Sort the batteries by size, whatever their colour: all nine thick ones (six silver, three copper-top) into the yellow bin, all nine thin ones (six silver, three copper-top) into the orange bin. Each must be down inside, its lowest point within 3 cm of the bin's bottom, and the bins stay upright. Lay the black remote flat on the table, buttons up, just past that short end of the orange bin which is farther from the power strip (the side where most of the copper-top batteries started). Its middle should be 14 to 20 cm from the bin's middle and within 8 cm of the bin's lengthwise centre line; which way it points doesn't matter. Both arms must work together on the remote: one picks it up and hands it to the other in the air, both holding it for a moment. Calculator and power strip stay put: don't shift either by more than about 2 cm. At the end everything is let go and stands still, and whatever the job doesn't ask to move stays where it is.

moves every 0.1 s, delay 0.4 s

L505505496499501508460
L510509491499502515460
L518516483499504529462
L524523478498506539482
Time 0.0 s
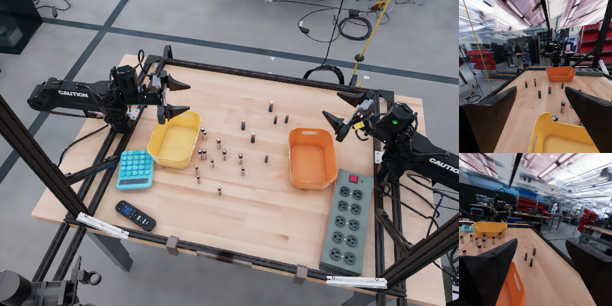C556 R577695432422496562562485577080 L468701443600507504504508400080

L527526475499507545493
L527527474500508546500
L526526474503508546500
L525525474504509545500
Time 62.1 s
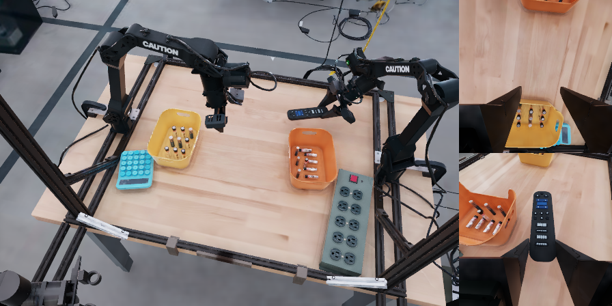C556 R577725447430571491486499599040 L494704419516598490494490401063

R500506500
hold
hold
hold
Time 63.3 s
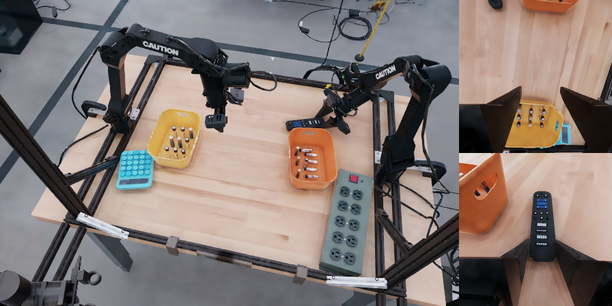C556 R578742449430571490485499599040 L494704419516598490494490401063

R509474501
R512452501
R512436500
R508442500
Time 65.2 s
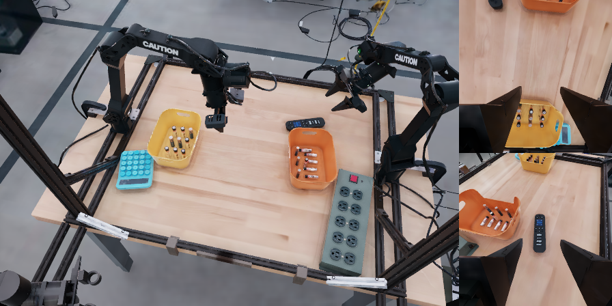C556 R583715449430571490485500599063 L494704419516598490494490401063

done
